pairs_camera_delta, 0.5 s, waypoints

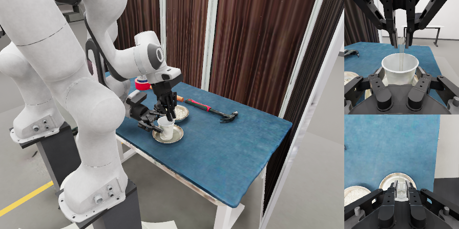R -3 4 925, 29 88 37, -52 47 -71, 18. L -31 47 974, 87 44 -24, -45 50 -74, 69. Camera 640, 0 -83 -55

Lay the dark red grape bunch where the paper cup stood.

R: position x=+3 y=-35 z=-23 rotation rx=+0.1 ry=-0.1 rz=+0.0 grip=+9 | L: position x=-5 y=-4 z=+0 rotation rx=+0.3 ry=-0.1 rz=+0.1 grip=+16
